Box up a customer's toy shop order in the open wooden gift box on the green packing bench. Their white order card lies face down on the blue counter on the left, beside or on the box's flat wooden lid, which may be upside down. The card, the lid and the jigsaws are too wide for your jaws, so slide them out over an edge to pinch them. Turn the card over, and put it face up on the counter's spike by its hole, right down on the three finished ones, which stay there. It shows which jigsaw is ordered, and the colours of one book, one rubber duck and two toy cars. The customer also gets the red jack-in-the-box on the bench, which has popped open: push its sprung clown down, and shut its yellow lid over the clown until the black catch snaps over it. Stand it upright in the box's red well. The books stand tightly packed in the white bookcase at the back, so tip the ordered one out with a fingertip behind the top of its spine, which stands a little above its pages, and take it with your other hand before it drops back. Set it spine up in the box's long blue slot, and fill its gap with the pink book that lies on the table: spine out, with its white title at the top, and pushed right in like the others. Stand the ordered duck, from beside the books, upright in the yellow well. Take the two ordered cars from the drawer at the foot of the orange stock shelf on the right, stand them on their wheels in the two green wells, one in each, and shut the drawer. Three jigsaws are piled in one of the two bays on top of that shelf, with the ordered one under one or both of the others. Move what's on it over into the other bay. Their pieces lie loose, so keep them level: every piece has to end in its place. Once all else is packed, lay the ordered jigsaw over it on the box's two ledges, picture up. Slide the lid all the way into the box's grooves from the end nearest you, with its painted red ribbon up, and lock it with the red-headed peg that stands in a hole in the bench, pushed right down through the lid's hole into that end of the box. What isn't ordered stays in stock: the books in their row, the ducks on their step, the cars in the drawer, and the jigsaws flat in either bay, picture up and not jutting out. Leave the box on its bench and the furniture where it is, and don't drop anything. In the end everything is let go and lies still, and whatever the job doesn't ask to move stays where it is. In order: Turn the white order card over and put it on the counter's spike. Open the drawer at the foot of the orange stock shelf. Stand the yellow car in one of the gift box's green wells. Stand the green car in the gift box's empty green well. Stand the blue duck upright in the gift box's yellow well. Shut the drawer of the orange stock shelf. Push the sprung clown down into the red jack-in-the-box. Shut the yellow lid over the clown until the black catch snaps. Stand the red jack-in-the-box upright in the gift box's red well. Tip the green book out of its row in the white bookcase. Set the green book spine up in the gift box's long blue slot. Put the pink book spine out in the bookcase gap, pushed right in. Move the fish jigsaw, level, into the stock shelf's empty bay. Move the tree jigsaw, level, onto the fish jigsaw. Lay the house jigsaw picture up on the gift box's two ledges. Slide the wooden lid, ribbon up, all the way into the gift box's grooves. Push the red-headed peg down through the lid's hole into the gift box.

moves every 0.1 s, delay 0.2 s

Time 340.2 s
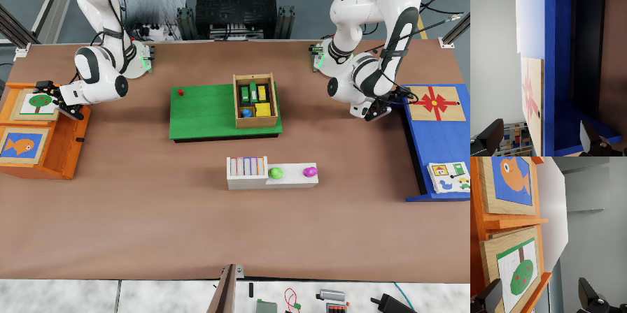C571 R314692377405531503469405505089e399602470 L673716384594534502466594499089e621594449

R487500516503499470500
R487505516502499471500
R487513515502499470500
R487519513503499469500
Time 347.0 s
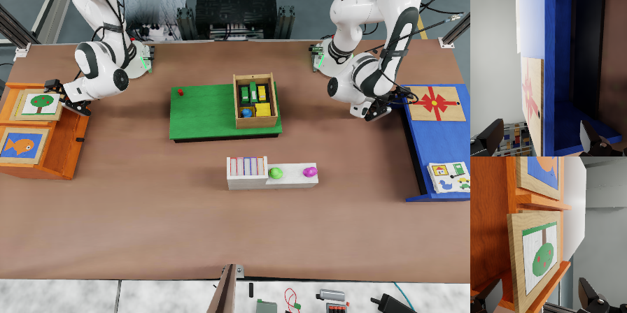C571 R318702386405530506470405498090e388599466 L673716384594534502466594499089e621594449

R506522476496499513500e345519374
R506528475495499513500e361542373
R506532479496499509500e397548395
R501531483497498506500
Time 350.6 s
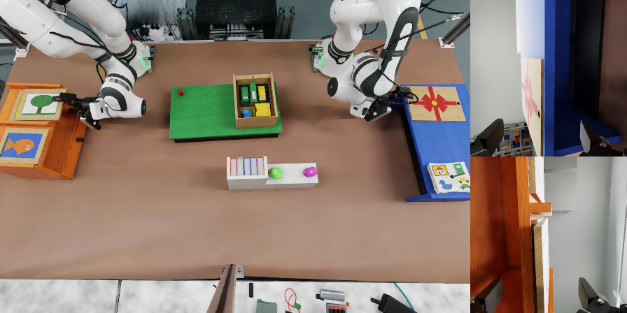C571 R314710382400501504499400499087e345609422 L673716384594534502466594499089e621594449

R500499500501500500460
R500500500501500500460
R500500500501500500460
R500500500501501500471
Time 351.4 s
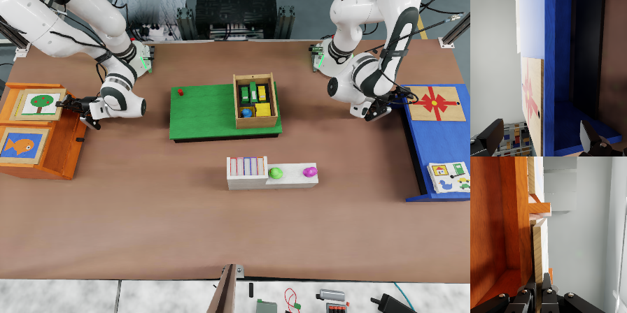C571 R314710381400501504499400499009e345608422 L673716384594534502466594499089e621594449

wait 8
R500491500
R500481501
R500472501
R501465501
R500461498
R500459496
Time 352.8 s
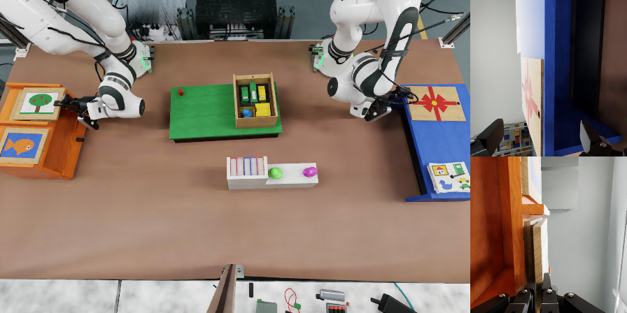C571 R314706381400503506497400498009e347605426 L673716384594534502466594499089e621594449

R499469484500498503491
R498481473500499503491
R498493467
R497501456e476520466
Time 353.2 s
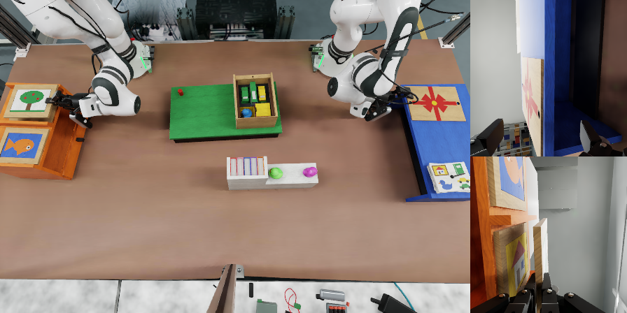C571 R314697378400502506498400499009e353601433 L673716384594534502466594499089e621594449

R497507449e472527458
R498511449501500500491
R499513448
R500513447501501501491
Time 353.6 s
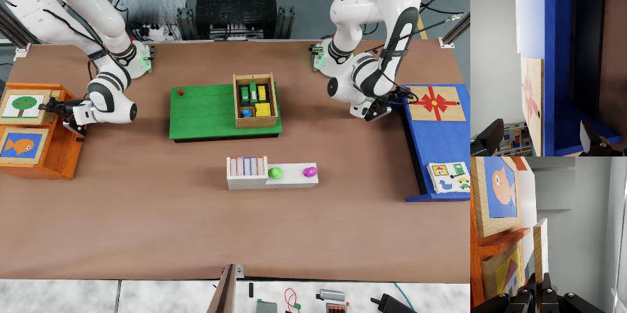C571 R313694367400501506499400500009e351603430 L673716384594534502466594499089e621594449

R500512450
R500512452
R500511456
R500510460500501502491
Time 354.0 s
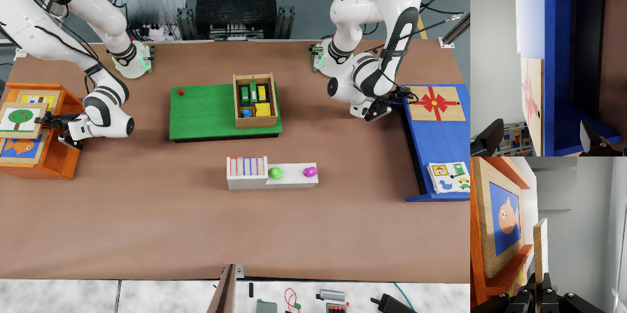C571 R312695352400503508497400499009e345610419 L673716384594534502466594499089e621594449

R501508466
R501508471e500522476
R501510477e501520479
R501511482501499503491
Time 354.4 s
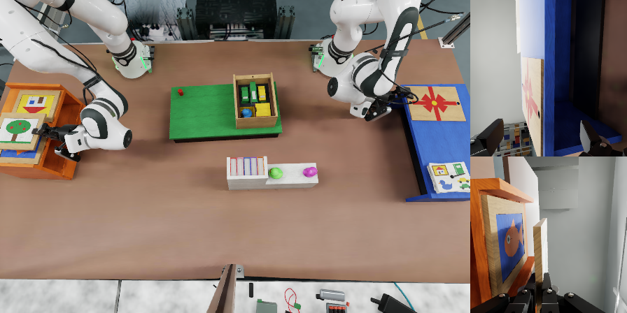C571 R312697343401504510496400500009e344615413 L673716384594534502466594499089e621594449

R501513484501498503491
R501514486501498503491
R500515486501498503491
R500515487501499503491
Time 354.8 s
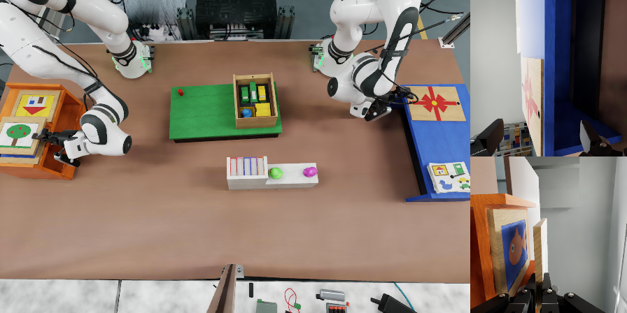C571 R312698340401504510496400500009e344618410 L673716384594534502466594499089e621594449

R501513488501499503491
R501510490501499503491
R501507491500498504491
R501506493500498504491
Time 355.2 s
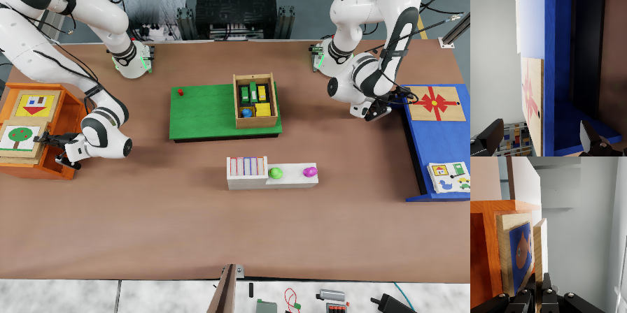C571 R312701338401505510495400500009e344620409 L673716384594534502466594499089e621594449

R501505493500498504491
R501505494501498504491
R501506495501499503491
R501506497
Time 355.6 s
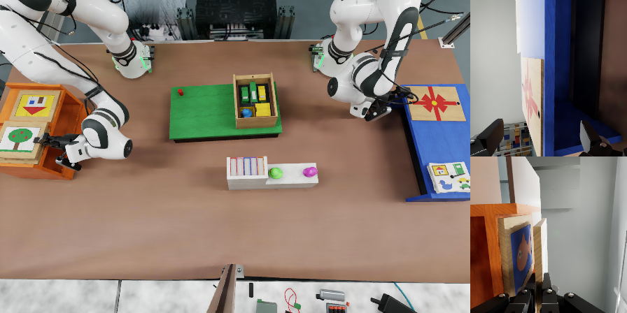C571 R312700337401503510497400500009e344621408 L673716384594534502466594499089e621594449

R500503498
hold
R500498500
R500497501
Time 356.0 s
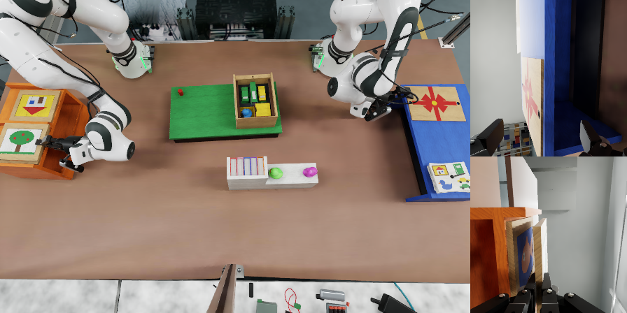C571 R312703336400501509499400498009e343623406 L673716384594534502466594499089e621594449

R500497501
R500498501
R500498501
R500498501
R500498501
R500498501
R500498501
R500498501
R500498501
R500498502
R500499502
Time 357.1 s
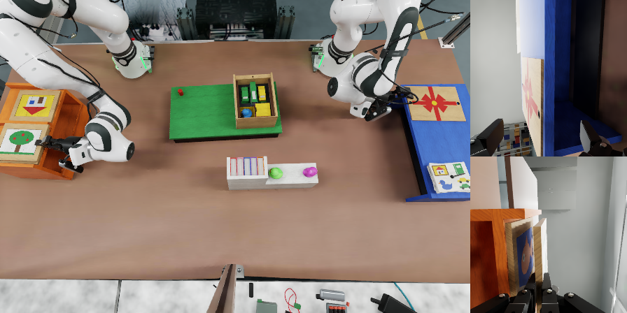C571 R312702336400501509499400499009e343623405 L673716384594534502466594499089e621594449

hold
R501501502
R501501502
R501501502
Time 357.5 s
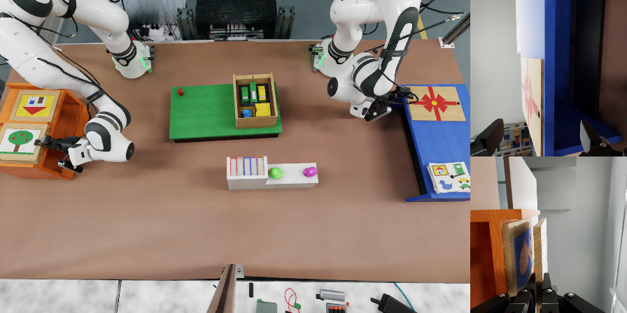C571 R312702336400501509499400499009e343623406 L673716384594534502466594499089e621594449

R501507502
R501512501
R502516500
R501518499
R501520498
R501522498
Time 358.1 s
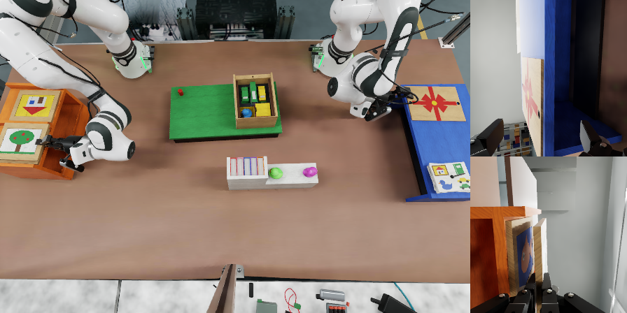C571 R312703337400501508499400498009e343623405 L673716384594534502466594499089e621594449

R501522497
R501522497
R500520496
R500517495
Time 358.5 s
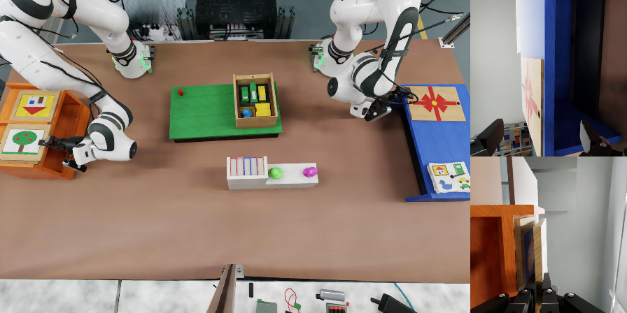C571 R313706337400501508499400498009e343624405 L673716384594534502466594499089e621594449

R499514495
R499512494
R499511494
R500511494
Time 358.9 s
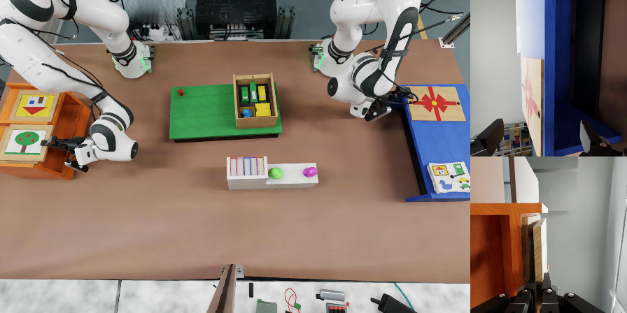C571 R313707337400501508499400498009e343625404 L673716384594534502466594499089e621594449

R500511494
R500510494
R500508494
R499504496
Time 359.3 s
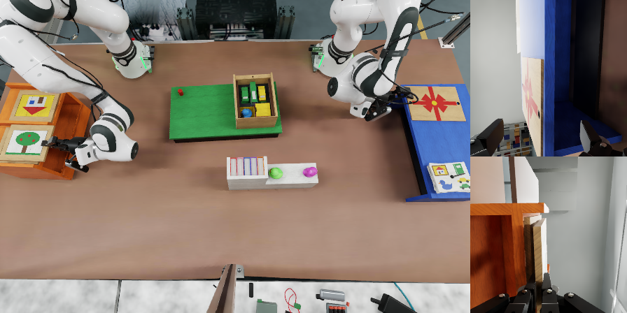C571 R313708337400501508499400498009e343626403 L673716384594534502466594499089e621594449

R500502498
hold
hold
hold
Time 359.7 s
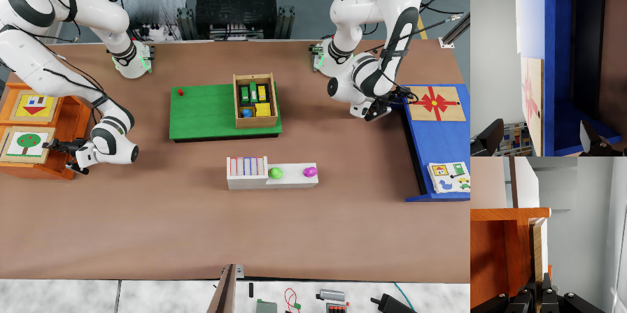C571 R312710336400501509499400499009e343628402 L673716384594534502466594499089e621594449

R501500500500500500527
R501500500500500500527
R501500500500500500527
R500500500500500500515
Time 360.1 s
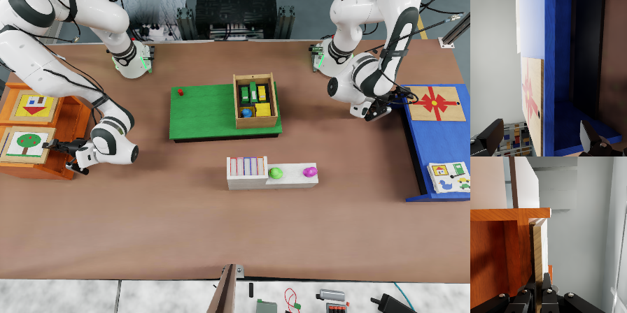C571 R313710336400501509499400499021e343628402 L673716384594534502466594499089e621594449

hold
hold
hold
hold
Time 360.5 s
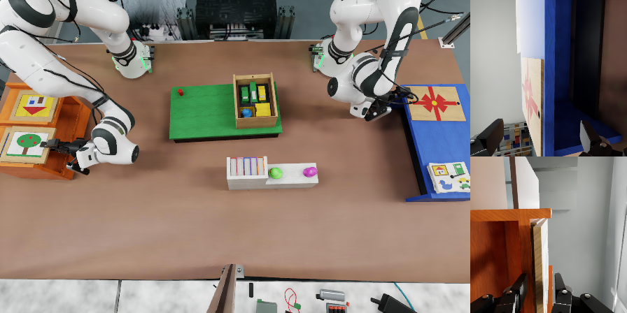C571 R313710336400501509499400499036e343628402 L673716384594534502466594499089e621594449

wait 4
R506499500
R511499500500500499500
R515499500
R518499500500500498500
R517500501
R515501502
R512502505500501491500
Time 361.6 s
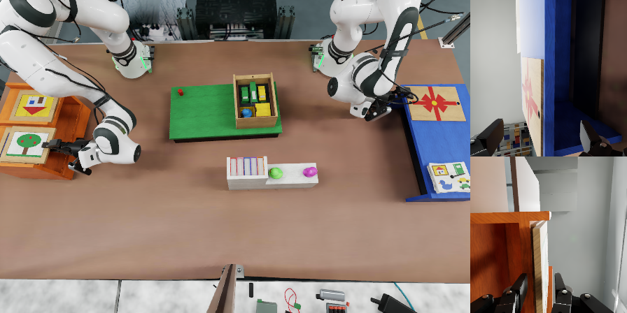C571 R316710335400502507498400500036e344628401 L673716384594534502466594499089e621594449

R510502507500501484500
R508502509500500478500
R504498511500499475500
R501494513500498475500
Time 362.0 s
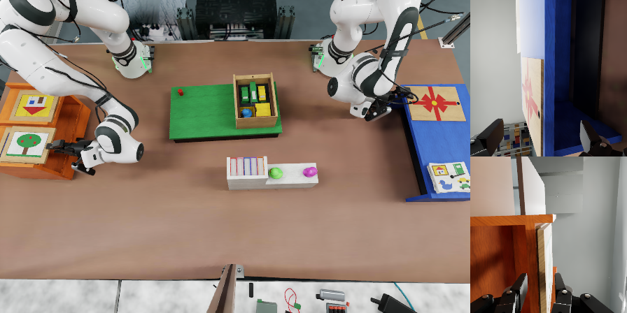C571 R320712333401512507488401501036e342626404 L673716384594534502466594499089e621594449

R501492516501497476500
R501492518502497484500e504459542
R502493517502497492500e509469530
R503495516502498497500
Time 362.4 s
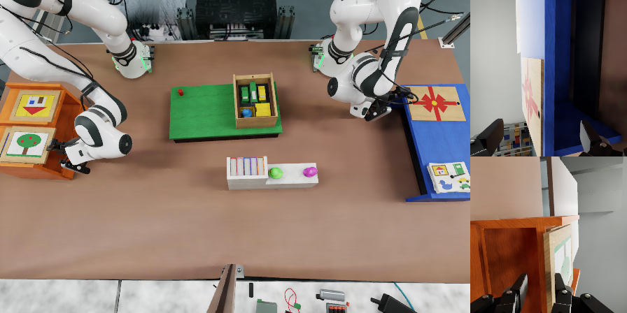C571 R319712333406534505467406503036e338620410 L673716384594534502466594499089e621594449

R505498515503498498500
R505499514503499498500
R504498513
R501494510
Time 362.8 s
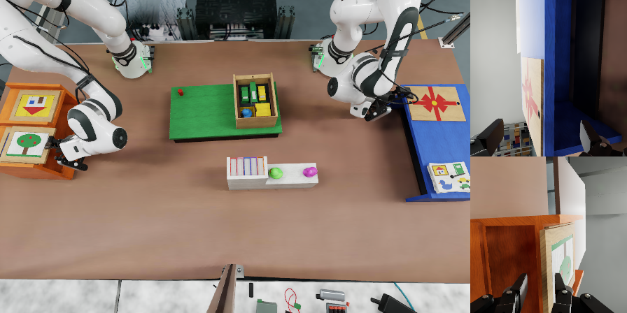C571 R320712334407538504462407502036e338615415 L673716384594534502466594499089e621594449

R499492506
R498493503
R498496501
hold
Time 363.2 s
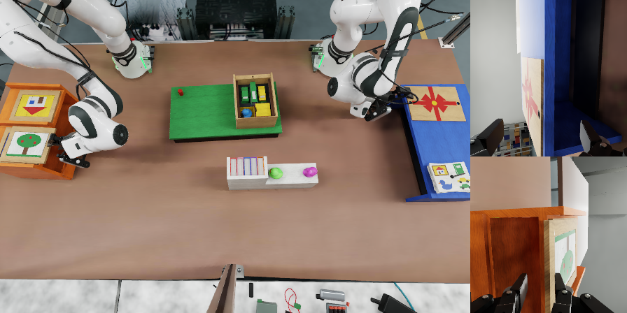C571 R320710337408538504462408500036e340613417 L673716384594534502466594499089e621594449

R500502499
R500504499
R500503499
R501503499
